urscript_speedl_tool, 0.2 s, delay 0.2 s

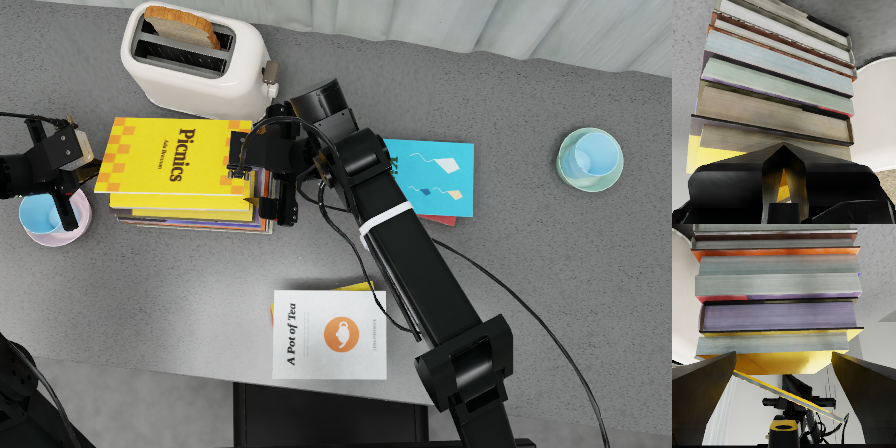R -107 776 157, -72 69 1, -5 -4 -100, 83. L -330 787 164, 65 72 25, -38 2 93, 0. Camera 961, 2 99 10, 100 -2 0

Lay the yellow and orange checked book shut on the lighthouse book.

speedl(in_tool([0.077, -0.026, -0.036, 0.08, 0.14, 0.12]), a=5) # right
rq_move(0) # right
speedl(in_tool([0.063, 0.034, -0.042, -0.06, 0.15, 0.01]), a=5) # left
rq_move(255) # left
